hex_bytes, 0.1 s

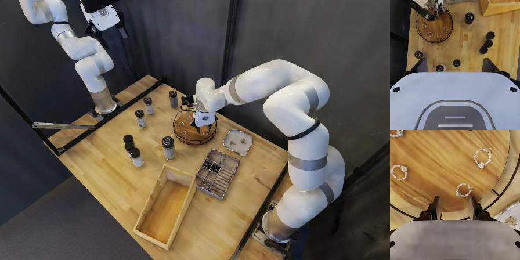R 40 825 691, -1 100 1, 96 0 28, 45. L -300 407 775, 36 91 -21, -56 3 -83, 89. Camera 895, 0 77 64, 100 0 0

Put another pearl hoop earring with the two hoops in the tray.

81083385F8077F68107D0800800800800800800000
